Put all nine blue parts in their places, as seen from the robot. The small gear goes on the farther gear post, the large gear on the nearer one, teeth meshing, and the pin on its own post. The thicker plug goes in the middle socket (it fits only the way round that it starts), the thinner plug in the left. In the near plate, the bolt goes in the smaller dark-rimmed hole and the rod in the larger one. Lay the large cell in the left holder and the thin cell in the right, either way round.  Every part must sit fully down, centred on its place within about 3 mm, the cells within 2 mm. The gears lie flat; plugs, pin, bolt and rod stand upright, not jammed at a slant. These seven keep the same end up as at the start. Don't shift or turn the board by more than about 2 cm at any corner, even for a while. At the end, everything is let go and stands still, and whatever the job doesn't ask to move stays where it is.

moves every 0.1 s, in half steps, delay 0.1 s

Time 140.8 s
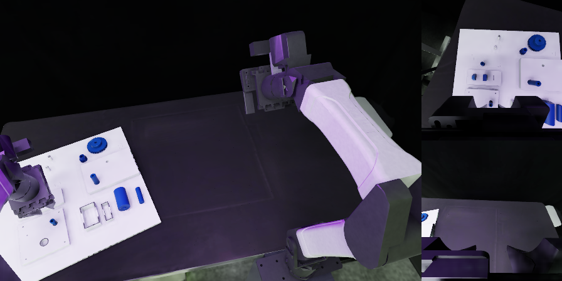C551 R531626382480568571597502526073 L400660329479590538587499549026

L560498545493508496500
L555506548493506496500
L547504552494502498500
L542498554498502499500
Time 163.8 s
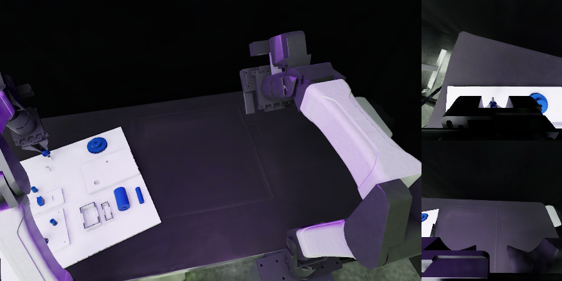C551 R531626382480568571597502526073 L376666376480591537589500546012

L498518501
L498514501
L499510502
L499508502
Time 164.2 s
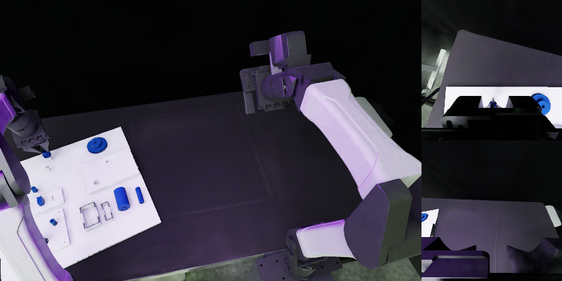C551 R531626382480568571597502526073 L375667376480591537589500546012

L501506502
L501506502
L502506501
L502506501
L502504501
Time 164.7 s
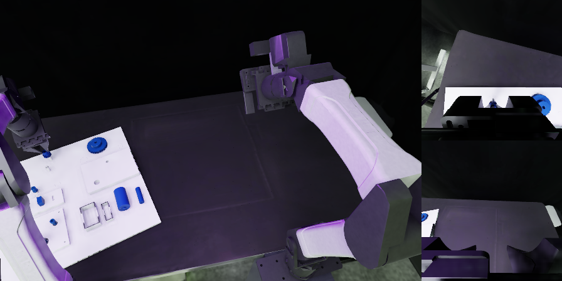C551 R531626382480568571597502526073 L376668376481591538589500546012

hold
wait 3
L499502502
L499506502
L499508502
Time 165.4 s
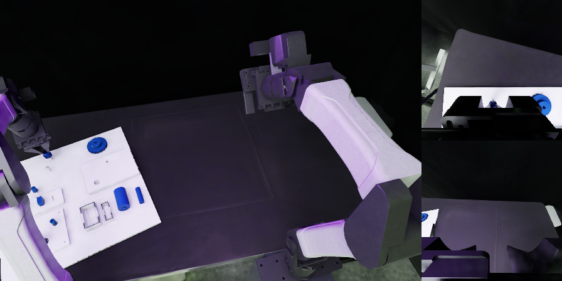C551 R531626382480568571597502526073 L376668377481591538589499546012

L500510500498500499490
L499510502
L499510502
L498506501
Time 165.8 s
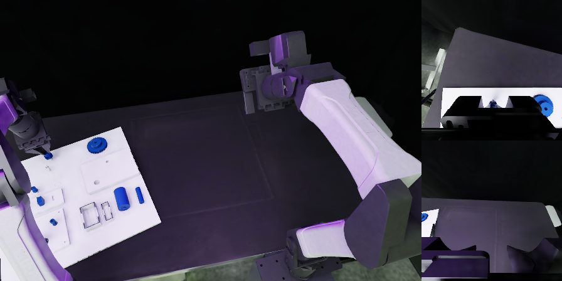C551 R531626382480568571597502526073 L375670377481591537589499546012

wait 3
L500502500
L500506500
L500510500
L500512500
